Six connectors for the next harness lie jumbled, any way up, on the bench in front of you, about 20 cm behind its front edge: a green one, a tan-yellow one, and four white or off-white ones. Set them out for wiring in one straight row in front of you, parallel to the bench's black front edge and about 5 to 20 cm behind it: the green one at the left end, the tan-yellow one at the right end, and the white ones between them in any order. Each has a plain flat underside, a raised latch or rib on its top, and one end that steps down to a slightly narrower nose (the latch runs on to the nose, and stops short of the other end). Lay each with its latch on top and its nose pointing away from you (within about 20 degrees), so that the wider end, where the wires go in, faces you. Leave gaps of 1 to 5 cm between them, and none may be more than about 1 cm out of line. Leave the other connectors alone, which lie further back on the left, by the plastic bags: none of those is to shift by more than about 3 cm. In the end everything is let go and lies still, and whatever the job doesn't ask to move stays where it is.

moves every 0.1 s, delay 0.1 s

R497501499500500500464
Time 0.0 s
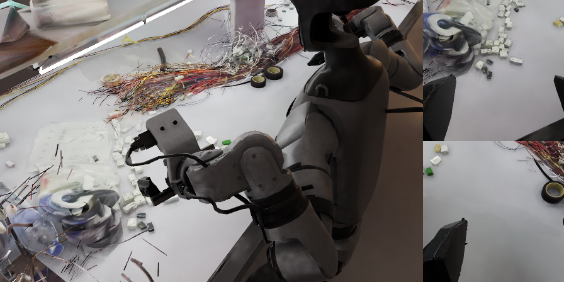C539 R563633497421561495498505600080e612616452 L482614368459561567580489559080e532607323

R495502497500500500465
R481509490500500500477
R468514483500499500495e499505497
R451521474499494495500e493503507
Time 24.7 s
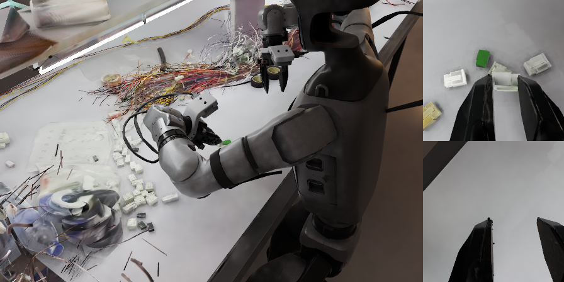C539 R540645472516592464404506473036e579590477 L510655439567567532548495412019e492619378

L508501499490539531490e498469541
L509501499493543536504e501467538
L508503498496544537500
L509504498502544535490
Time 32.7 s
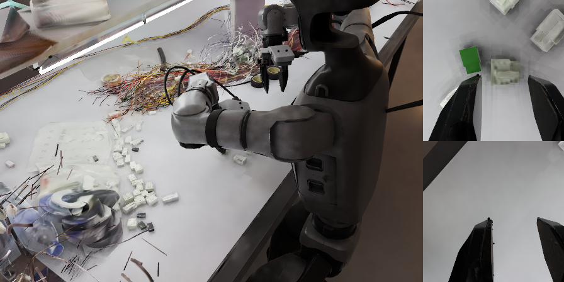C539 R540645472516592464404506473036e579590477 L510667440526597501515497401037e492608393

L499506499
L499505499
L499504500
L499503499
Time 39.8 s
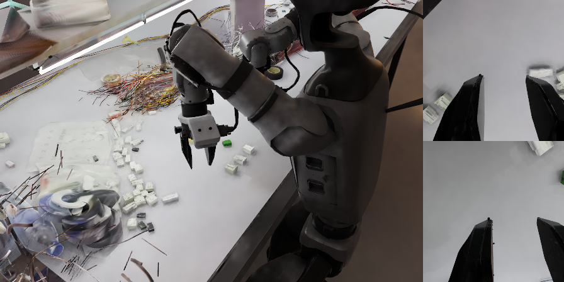C539 R519655455503598521408511463036e558592473 L493645394511596474411498454033e496571381

R462524484534501516500 L474500462497454499500e491509467
R475519496523503512500 L479499467497454499500e490517464
R488510506511504507500e481502478 L488499481498454498500
R494504502505500504500e489495487 L495497492499455498500
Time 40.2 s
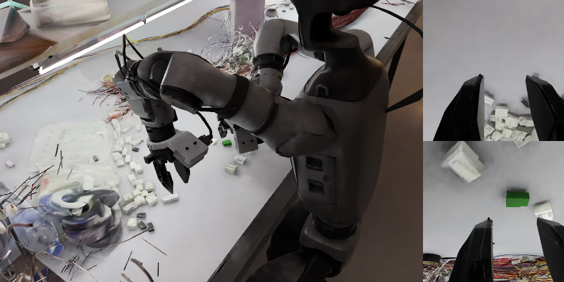C539 R508661450489586550407509465036e535598461 L486646381524595482449496414033e493575368

R500500504 L499496502500455498500
R502502500 L500497505500454498500
L502498505500459497500
R499500498 L502498505500464497500
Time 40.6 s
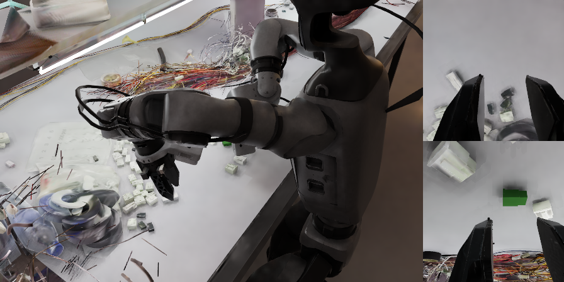C539 R508661452490585552406509467036e533597458 L486645381532595499507497400033e495579355

R499500498 L502498504500476498500
R499499499 L502499504500485499500
Re497496497 L502499504500494499500e502507492
Re497496497 L502498504e501506495
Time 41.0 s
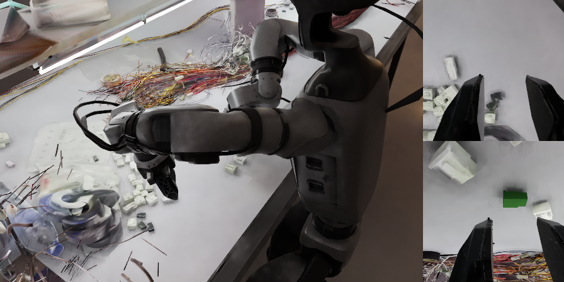C539 R507661451488585551406508465036e533597458 L487646381533594504525495403033e497580350

L500496505
R502502500 L499495505
L500497504
L500498503
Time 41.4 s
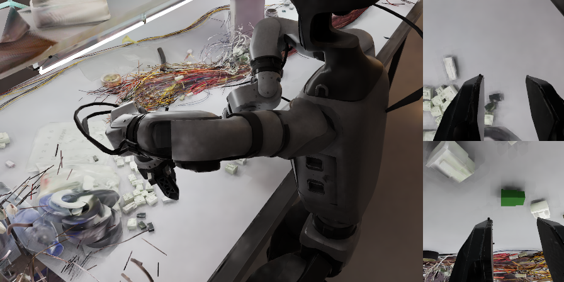C539 R508661451489585552406509466036e532596457 L487645382533594504525496403033e497581349

L501498503
L501499502
hold
hold
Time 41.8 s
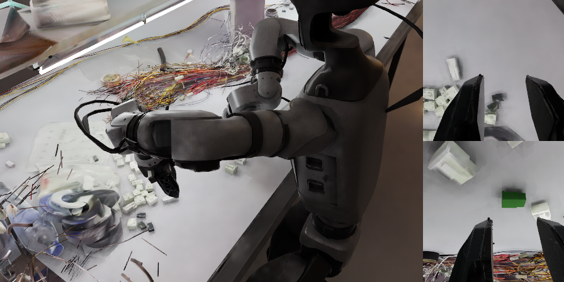C539 R508661451489585551406509466036e532597457 L487645383533594505524497403033e497581349

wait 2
R499501500
R499502500
R499505500
R501507500
R501508500
